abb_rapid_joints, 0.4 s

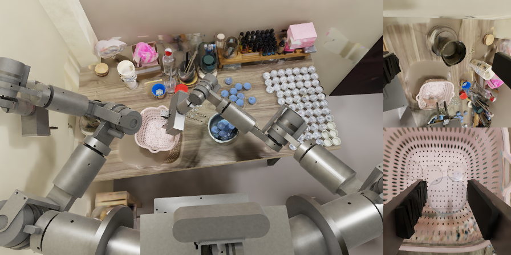R joints 158 -103 -132 -36 43 80 -28, 464 142 113, 8 45 -89, 98 -18 0, 39. L joints 2 106 -110 -110 96 142 -17, 407 509 389, 32 2 -95, 95 0 32, 96. Camera -48 44 1343, 36 -1 -93, -6 -100 -1
T_ROB_R: MoveAbsJ [157.6,-102.6,-132.5,-36.3,42.8,79.6,-28.4], vmax, fine, tool0;
T_ROB_R: g_MoveTo 38.9;
T_ROB_L: MoveAbsJ [1.7,106.0,-110.5,-110.4,96.0,142.4,-17.0], vmax, fine, tool0;
T_ROB_L: g_MoveTo 96.0;

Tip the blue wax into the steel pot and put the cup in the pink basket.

T_ROB_R: MoveAbsJ [155.5,-103.1,-130.3,-34.1,40.1,77.2,-30.9], vmax, fine, tool0;
T_ROB_R: g_MoveTo 37.2;
T_ROB_L: g_MoveTo 95.2;
